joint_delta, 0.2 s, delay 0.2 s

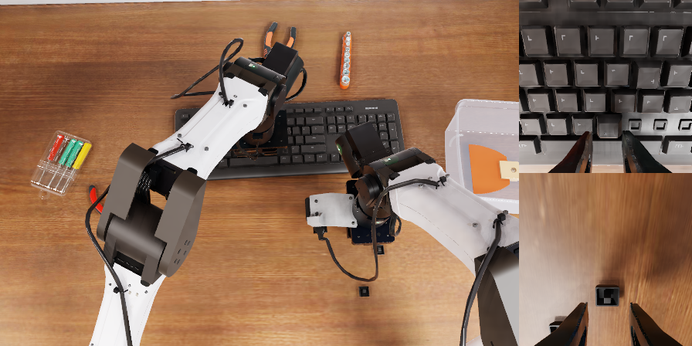R joints 21 97 54 -45 0 -71, 261 -151 34, 2 1 -100, 100 1 2, 27. L joints -31 133 109 -62 -3 -32, 408 21 40, 7 0 -100, 3 -100 0, 20. Camera 27 35 897, 36 -2 -93, -3 -100 1

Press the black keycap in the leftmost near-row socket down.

R500500500500500500499 L499469505499500504492
